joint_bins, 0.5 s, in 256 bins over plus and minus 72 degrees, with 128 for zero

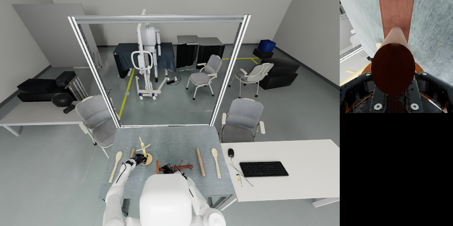R joints -15 0 32 -83 -36 37 0, 430 8 75, 58 62 -53, -67 -1 -74, 22. L joints -39 18 -41 -46 -56 -30 -15, 571 165 66, 64 -54 -55, 65 76 0, 23. Camera -75 -26 1278, 70 -4 -71, -6 -100 0

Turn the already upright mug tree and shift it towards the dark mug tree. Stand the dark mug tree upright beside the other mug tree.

127 126 130 121 121 132 121 0 128 128 128 128 128 128 128 0
